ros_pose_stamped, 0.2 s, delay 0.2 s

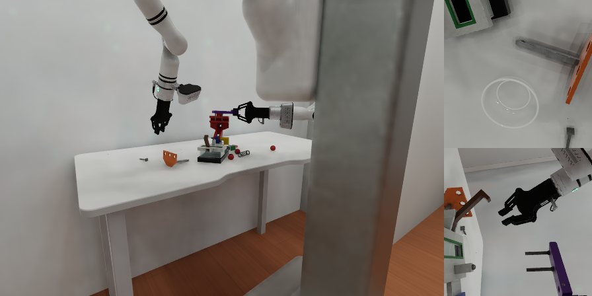R 304 -37 189, 62 78 2, 7 -9 99, 17. L 402 252 130, 46 0 -89, -39 90 -20, 21. Camera -428 576 273, 78 -58 -24, -60 -80 0
right_pose: {position: {x: 0.3036, y: -0.0374, z: 0.1887}, orientation: {x: 0.266, y: 0.646, z: 0.688, w: 0.197}}
right_gripper: {position: 0.0165}
left_pose: {position: {x: 0.4022, y: 0.2522, z: 0.1297}, orientation: {x: -0.219, y: 0.946, z: -0.053, w: 0.233}}
left_gripper: {position: 0.0210}

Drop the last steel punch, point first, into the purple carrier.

right_pose: {position: {x: 0.3035, y: -0.0374, z: 0.1885}, orientation: {x: 0.267, y: 0.645, z: 0.689, w: 0.196}}
right_gripper: {position: 0.0023}
left_pose: {position: {x: 0.4206, y: 0.2704, z: 0.1090}, orientation: {x: -0.266, y: 0.952, z: -0.023, w: 0.151}}
left_gripper: {position: 0.0215}
